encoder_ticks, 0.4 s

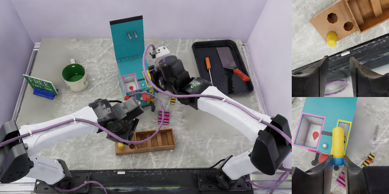R joints 42 84 68 -18 12 8, 336 -41 223, 73 40 -55, 48 -88 0, 19. L joints -59 79 61 -56 -5 -39, 131 80 127, 20 -20 -96, -35 -93 12, 35. Camera -174 22 975, 50 -3 -87, -2 -100 3
2531,3005,2825,1841,2182,2136,19,1375,2952,2741,1412,1992,1605,35

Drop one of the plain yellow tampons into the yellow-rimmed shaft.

2570,3089,2816,1939,2345,2238,0,1355,2980,2732,1408,1934,1643,34
